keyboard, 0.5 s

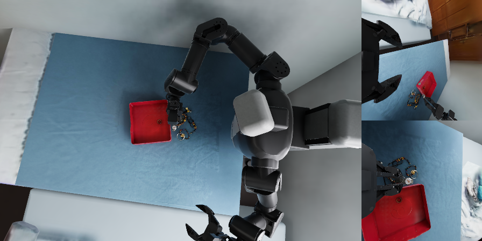R -35 1137 190, -3 92 -40, -100 0 8, 13. L 45 1021 -275, -69 60 41, 49 -3 87, 92. Camera 1253, 0 98 18, 100 0 0

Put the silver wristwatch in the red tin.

R> a57 r1 s3 e14 x13
